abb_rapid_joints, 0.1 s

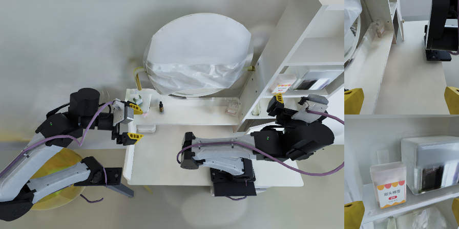R joints -96 28 49 -21 -77 0, 149 -431 397, 95 -32 0, -32 -95 1, 90. L joints -43 46 59 -43 37 24, 111 74 325, 11 -91 -41, -99 -8 -7, 83. Camera -172 -37 878, 50 0 -87, -1 -100 -1
T_ROB_R: MoveAbsJ [-96.4,28.5,49.4,-20.6,-77.5,-0.4], vmax, fine, tool0;
T_ROB_R: g_MoveTo 90.0;
T_ROB_L: MoveAbsJ [-42.6,46.5,59.0,-43.4,36.6,23.9], vmax, fine, tool0;
T_ROB_L: g_MoveTo 83.1;

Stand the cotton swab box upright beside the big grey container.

T_ROB_R: MoveAbsJ [-96.8,28.5,48.9,-20.7,-76.9,0.0], vmax, fine, tool0;
T_ROB_R: g_MoveTo 91.2;
T_ROB_L: g_MoveTo 84.0;
